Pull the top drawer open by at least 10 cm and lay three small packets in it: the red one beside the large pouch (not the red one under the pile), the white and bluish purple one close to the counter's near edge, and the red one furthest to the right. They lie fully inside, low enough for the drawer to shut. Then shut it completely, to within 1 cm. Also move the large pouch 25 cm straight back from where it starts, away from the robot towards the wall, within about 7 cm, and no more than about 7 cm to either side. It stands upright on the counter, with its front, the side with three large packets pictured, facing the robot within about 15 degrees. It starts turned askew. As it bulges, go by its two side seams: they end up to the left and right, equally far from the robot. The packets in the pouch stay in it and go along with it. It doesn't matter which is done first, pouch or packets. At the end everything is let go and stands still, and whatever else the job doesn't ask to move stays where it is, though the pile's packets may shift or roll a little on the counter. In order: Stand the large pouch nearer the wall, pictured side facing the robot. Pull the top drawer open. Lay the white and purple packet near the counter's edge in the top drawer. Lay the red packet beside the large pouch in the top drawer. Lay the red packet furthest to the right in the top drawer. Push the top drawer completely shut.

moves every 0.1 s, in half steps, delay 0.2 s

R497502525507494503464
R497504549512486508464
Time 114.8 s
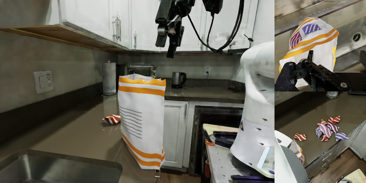C512 R516495346476596485451475417088e651432338

R495506579519480511466
R495506599522476514476
R498506587518480513485
R500504588520478514494
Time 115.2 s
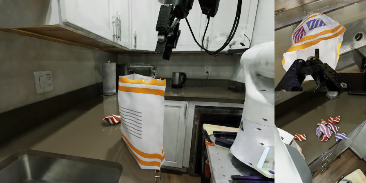C512 R515495354473596490458479412058e651432339

R500504592524476515500
R501502580520478514500
R501502580520478514500
R502502578520480514500
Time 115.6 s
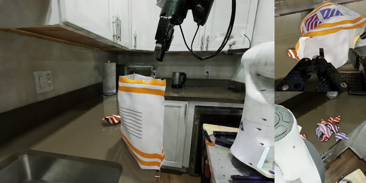C512 R514497366469595495469485406052e651432339

R501502575520480514500
R503502561517484512500
R506500551514486508500
R506498545512488508500
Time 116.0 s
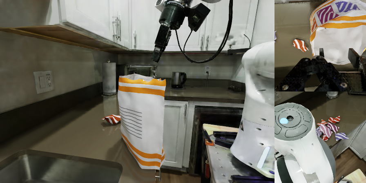C512 R513497376464593500479491403052e651432339

R505498542512490508500
R504498539512492508500
R504498535510492507500
R505498533510492507500
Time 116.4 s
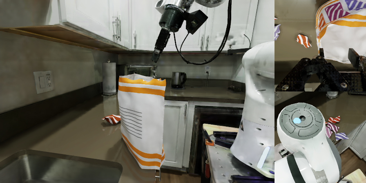C512 R513498381461592502484495401052e651432340

R506498531508492506500
R506498531508494506500
R506498527506496505500
R506498520507496503500
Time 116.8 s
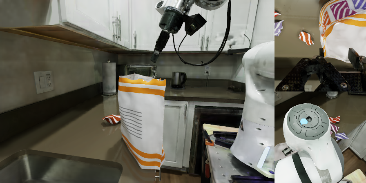C512 R513498384460591503487497401052e651432340

R506498516505498502500
R505496513
R505496513
R505496513
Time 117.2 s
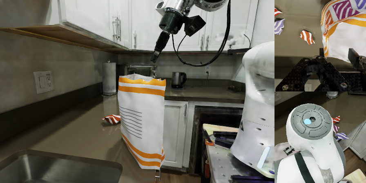C512 R513498385459591504488499401052e652432340

R506498511
R506498507
R504498502
hold
hold
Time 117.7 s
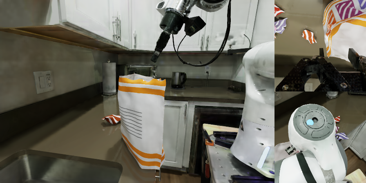C512 R514497386458591505488500401052e652432339

hold
hold
hold
R488524501
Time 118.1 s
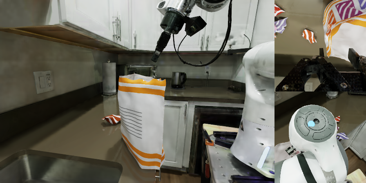C512 R514497386458591505488500401052e652433339

R477548503
R471564502
R466570502
R465566500
R464562497
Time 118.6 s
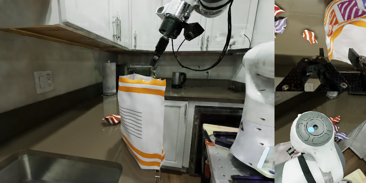C512 R512504387457590506487501401052e649430340

R464556492
R465552491
R472536489
R478522490
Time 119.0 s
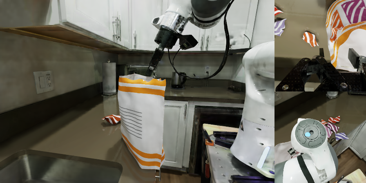C512 R508512388458590507487502401052e643426342

R483510490496498500460
R487504490496498500460
R488500488495498502460
R488500488495500502460
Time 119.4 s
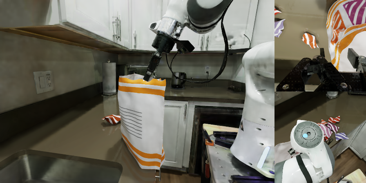C512 R507515389458591507488503401040e640423344

R490500489496500500469
R493500492496500500478
R493466497496500498487
R496430500498500499494
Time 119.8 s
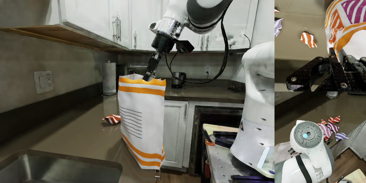C512 R506515387458590506488501401006e640423345

R497394501498500499495
R500368500498500499495
R505394498
R510428498
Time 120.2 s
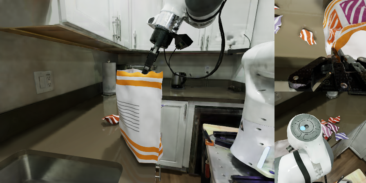C512 R504506387458591505489500401005e641424344

R514466498
R514484498
R514490498
R512488499
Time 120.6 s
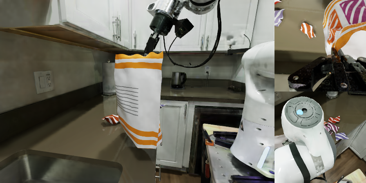C512 R504498387457590504490500401005e643425344

R511488500
R508488501
R505492502
R505498504
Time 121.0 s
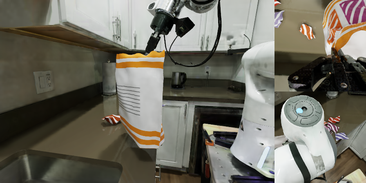C512 R505497387458591503490499401005e644426343

R502502505
R500504504
R501504503
R499504502
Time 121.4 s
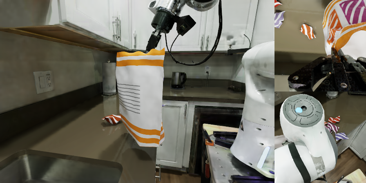C512 R506496387458591504488499401005e644426343

R499504502
R499504502
hold
hold
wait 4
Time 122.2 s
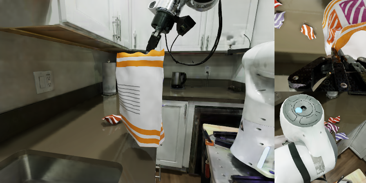C512 R506497387458591504488499401005e644426343

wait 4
R469498506502512501495
R440498510502524501495
R413498518502534501495
R396500521500538500495
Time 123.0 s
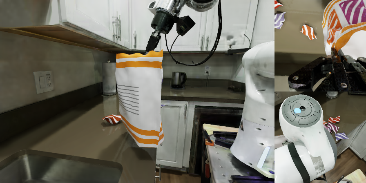C512 R504497387458591507484500401005e641425342

R397502524501536498495
R394502527499536497495
R391500528499536497495
R396498526498534499495
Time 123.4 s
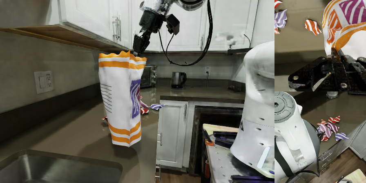C512 R492497389460590515466500406005e628419341

R393498524500536500495
R391498523499536502495
R396496521499534502495
R394502520499534502495
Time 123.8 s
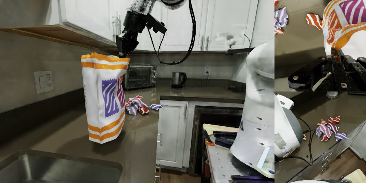C512 R479497392464591522449501414005e613415343

R392506521497536501495
R409508518498530499495
R428532514496524498495
R449548512496516498495
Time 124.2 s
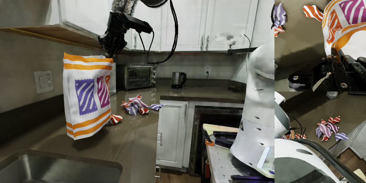C512 R466498395467590529435501424005e600414347

R468546508497510497495
R479546504
R482540501
R485536500
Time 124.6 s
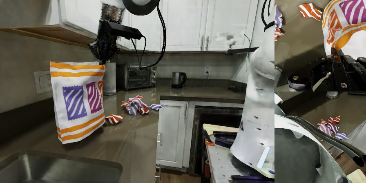C512 R461506396471591530430501429005e591414351

R487532499
R492528499
R495524498
R497522497
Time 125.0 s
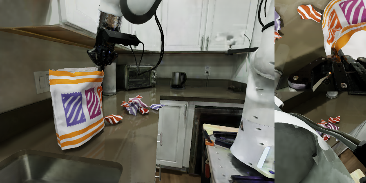C512 R459511397472591530429501429005e588414353

R500522496
R500522496
R500522496
R500516496
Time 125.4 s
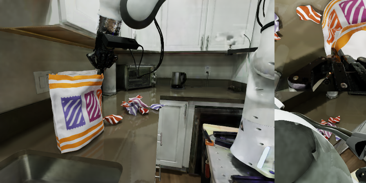C512 R459513397472591530429501429006e586415354

R500510496
R502508496
R502508495
R502508496
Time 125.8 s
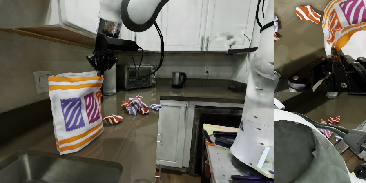C512 R459515397471591530429501429005e586415355

R503506497
R503504497
R505504498
R503502497
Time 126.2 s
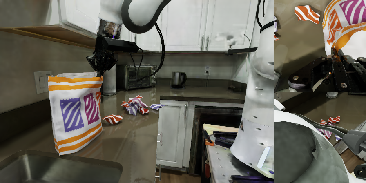C512 R458515396470591530429500429005e586415355

R503502499
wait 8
R503500499500500500529
R503500499500500500529
R514468489500500500527
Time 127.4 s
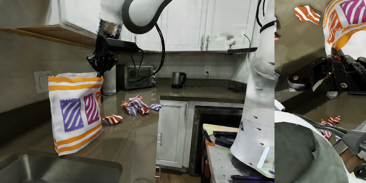C512 R459515396470591530430500429006e586415355

R520432480500500500519
R532400473499502502510
R542380464
R559412481492502503494
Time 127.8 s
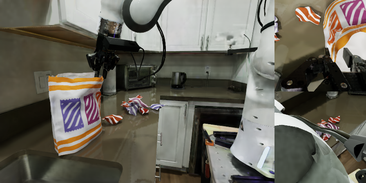C512 R460512395471591530429500429034e589414352

R572452500487504505494
R581498525482506505495
R584528538480508506500
R578538542477506507500
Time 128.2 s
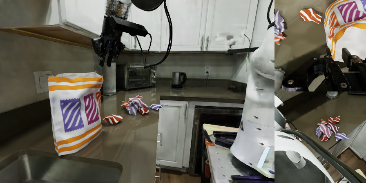C512 R469502394470591528427497432028e599414346

R550526525483502508500
R547524523484502510500
R547524523483504512500
R555528529481506513500
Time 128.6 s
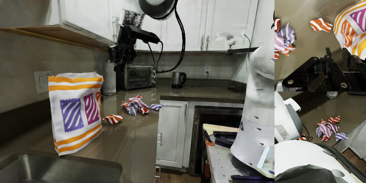C512 R480509401471593522424491436028e604414346

R542518523484504510500
R543518526483504512500
R546522525483504512500
R553528533481504513500
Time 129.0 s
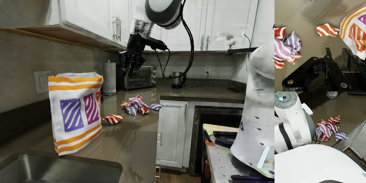C512 R489515407470594515421484440028e607414346

R539518524485502513500
R540520527485504513500
R542522528483506512500
R551528534483506514500
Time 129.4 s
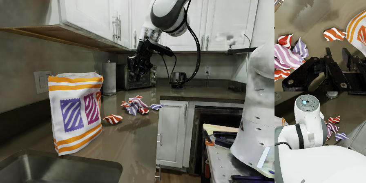C512 R497520412467594509420478445028e610414348

R536518527486504511500
R539518531485504513500
R538520533485506513500
R548528539483506514500
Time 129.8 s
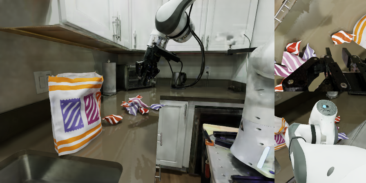C512 R506526417466594503418471450028e612414350

R534520531488504512500
R535524534486506511500
R537530534484506510500
R545538542482508511500
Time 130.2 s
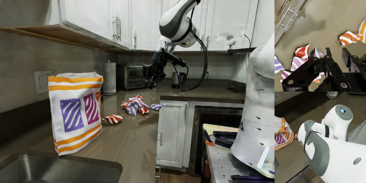C512 R514531422462592498418465456028e613414353

R533530535485506509500
R533536535482506510500
R533542535482506510500
R538550541480508511500
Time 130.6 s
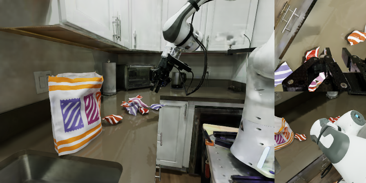C512 R523536426459591492417459462028e613414356

R528538539483506508500
R526544540483506508500
R522548543482506510500
R529560548480508511500
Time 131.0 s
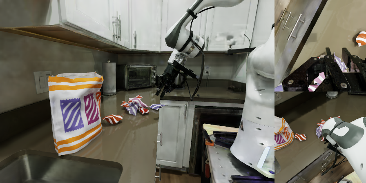C512 R530544429455588486417453470028e609414361

R520548548486506507500
R519556550487508505500
R518562548484508506500
R522576547481510507500
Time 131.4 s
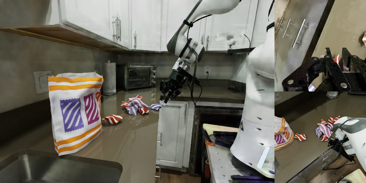C512 R536552431451584479418447479028e600415368

R518562548487506505500
R519570550487508505500
R518576548486508507500
R522586547483510508500
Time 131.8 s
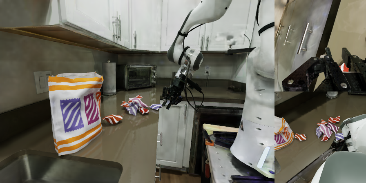C512 R539562432447580473419443489028e587418376

R519570546489508506500
R518578543487508505500
R512582541487508505500
R511586538486510507500
